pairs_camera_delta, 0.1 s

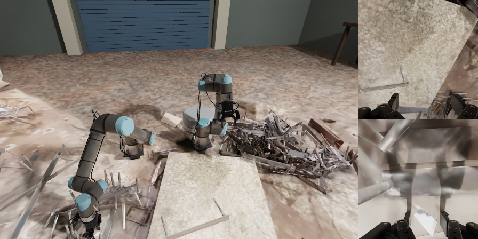R -498 680 1173, 0 85 53, 25 -51 82, 52. L 324 49 1288, 8 99 6, 99 -9 13, 87. Camera 1206, 0 -85 -53

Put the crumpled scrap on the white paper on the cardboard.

R: position x=+0 y=+0 z=+0 grip=-4 | L: grip=+1
